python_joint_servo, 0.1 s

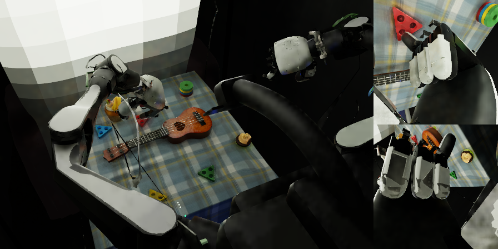R joints -27 -27 75 -90 62 -16, 414 -367 153, 1 0 -100, -45 -89 -1, 56, tips 40 116 72, 44 38 85, 26 79 3, 39 82 -12, 57 74 -22. L joints 11 -97 113 138 -55 -21, 551 55 44, 0 40 -91, 9 -91 -40, 41, tips 23 -106 81, 23 -43 87, 19 -76 14, 35 -75 4, 52 -75 -7. Camera -245 248 857, 62 -29 -73, -42 -91 0
right.servo_j([-0.464, -0.475, 1.312, -1.568, 1.084, -0.285])
right.gripper.move(0.056)
right.move_thumb(0.040, 0.116, 0.072)
right.move_index(0.044, 0.038, 0.085)
right.move_middle(0.026, 0.079, 0.003)
right.move_ring(0.039, 0.082, -0.012)
right.move_little(0.057, 0.074, -0.022)
left.servo_j([0.187, -1.690, 1.977, 2.409, -0.964, -0.370])
left.gripper.move(0.041)
left.move_thumb(0.023, -0.106, 0.081)
left.move_index(0.023, -0.043, 0.087)
left.move_middle(0.019, -0.076, 0.014)
left.move_ring(0.035, -0.075, 0.004)
left.move_little(0.052, -0.075, -0.007)

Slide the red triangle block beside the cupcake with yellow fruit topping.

right.gripper.move(0.061)
right.move_thumb(0.040, 0.115, 0.072)
left.servo_j([0.213, -1.703, 1.991, 2.393, -0.950, -0.350])
left.gripper.move(0.039)
